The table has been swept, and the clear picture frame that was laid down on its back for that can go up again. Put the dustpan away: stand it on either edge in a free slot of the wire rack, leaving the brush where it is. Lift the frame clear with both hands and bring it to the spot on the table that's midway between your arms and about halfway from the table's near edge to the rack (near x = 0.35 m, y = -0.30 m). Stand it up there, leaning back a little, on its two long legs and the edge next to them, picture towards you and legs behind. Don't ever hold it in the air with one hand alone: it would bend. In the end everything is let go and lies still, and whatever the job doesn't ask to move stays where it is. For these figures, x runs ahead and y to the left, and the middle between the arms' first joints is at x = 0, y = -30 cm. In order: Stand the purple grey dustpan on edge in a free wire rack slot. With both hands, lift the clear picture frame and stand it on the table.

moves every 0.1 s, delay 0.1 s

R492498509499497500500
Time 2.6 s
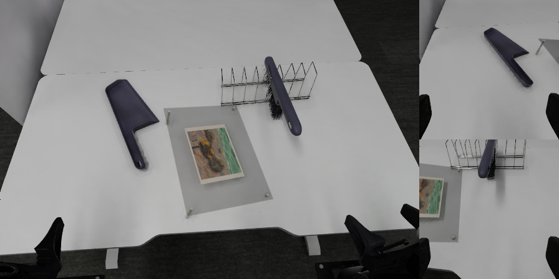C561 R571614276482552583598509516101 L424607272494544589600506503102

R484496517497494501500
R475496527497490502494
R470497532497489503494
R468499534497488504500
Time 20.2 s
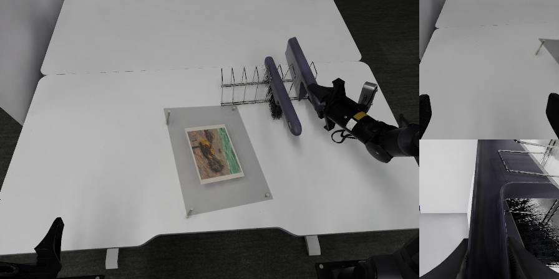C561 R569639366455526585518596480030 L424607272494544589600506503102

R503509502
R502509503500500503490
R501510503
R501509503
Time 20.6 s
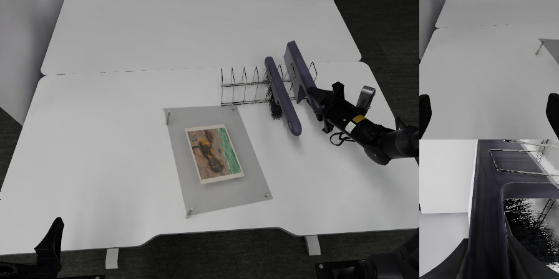C561 R569642366454525585515597480030 L424607272494544589600506503102

R502505503
R502503503
R501503502
R501503502
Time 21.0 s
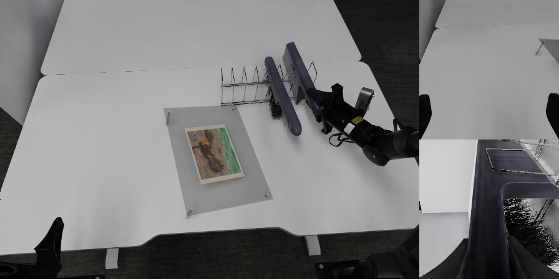C561 R569643366454525585515597480030 L424607272494544589600506503102

R501503502
R501503502
R501502501
R501502501
hold
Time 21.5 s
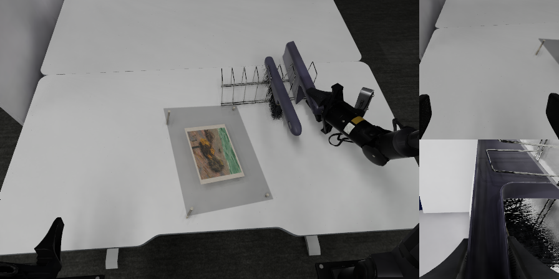C561 R569643366454524585514597481030 L424607272494544589600506503102

hold
hold
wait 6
R500501499500500501527 L501501507499502500500
R500501499500500501527 L501502514498505500500
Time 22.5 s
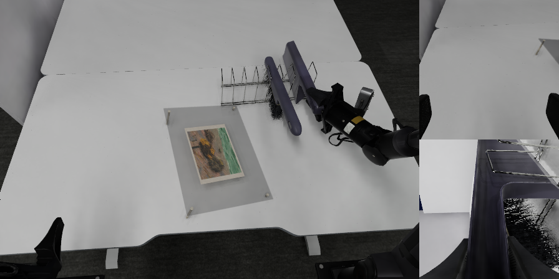C561 R570643367454524585514597481032 L424607272494544589600506503102

R500501499500500500522 L503506528497508501491
L505509537496509501491
L504507529498506501495
R501498491 L506508529499505502494
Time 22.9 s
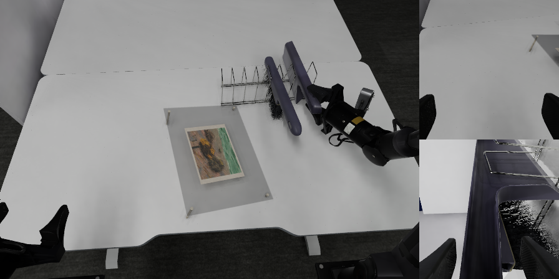C561 R570643367454524585514597480055 L425610280502548588600507494093

R503496482 L508512533498505503494
R502497483 L507510526498504502500
R503494474 L508510525499505503494
R505492465 L509512526499505504494
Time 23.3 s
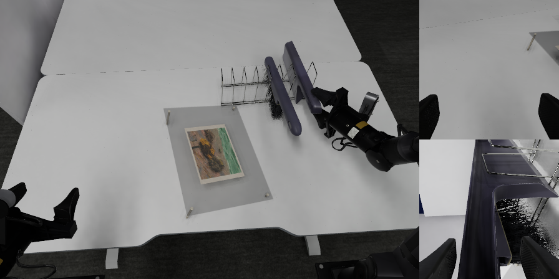C561 R572643363455524586512597480055 L426613289505551586599509489087

R504492463 L509512526499505504500
R501485464500499499500 L510513526499505505493
R498477464499501499500 L511513526499505505494
R496474465498502499500 L511513526499504505500
